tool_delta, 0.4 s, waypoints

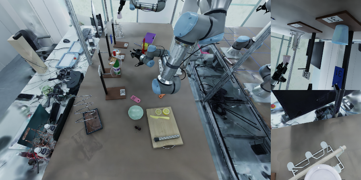R -215 685 1877, -38 92 2, 21 6 98, 62. L -18 782 1120, -60 9 79, -77 17 -61, 39. Camera 996, 2 80 59, 100 -2 0

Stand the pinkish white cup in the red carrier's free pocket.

R500500499500500500459 L471417439542503500501
